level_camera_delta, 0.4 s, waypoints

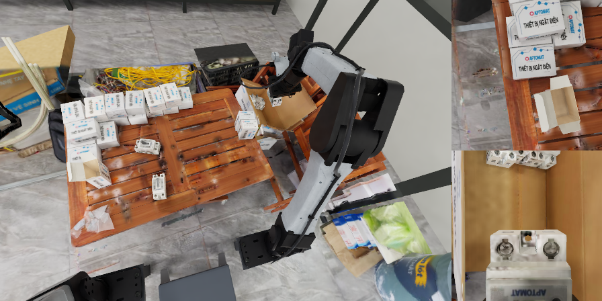R 263 503 506, 4 93 38, 97 -13 22, 30. L -328 278 154, -11 88 47, 97 -1 24, 98. Camera 583, 13 88 45, 99 -15 0

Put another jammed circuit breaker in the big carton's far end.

R522636553503495503470 L500500500500500500501
